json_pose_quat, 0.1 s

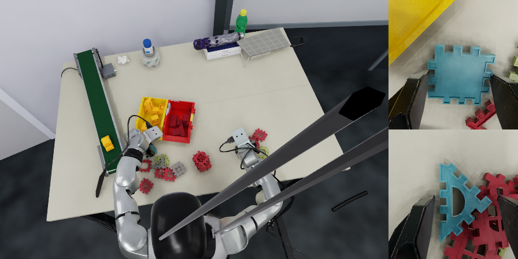R 360 -268 20, 63 -9 -78, 27 -91 32, 53. L 374 126 13, 7 -15 -99, -85 -53 2, 51. Camera -29 -40 1004, 44 -3 -90, -9 -100 -1
{"right": {"position": [0.360, -0.268, 0.020], "rotation": [0.111, 0.924, 0.184, 0.316], "gripper": 0.053}, "left": {"position": [0.374, 0.126, 0.013], "rotation": [0.050, 0.871, -0.483, 0.070], "gripper": 0.051}}

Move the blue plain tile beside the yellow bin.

{"right": {"position": [0.360, -0.269, 0.020]}, "left": {"position": [0.375, 0.128, 0.014], "rotation": [0.047, 0.871, -0.484, 0.070], "gripper": 0.028}}
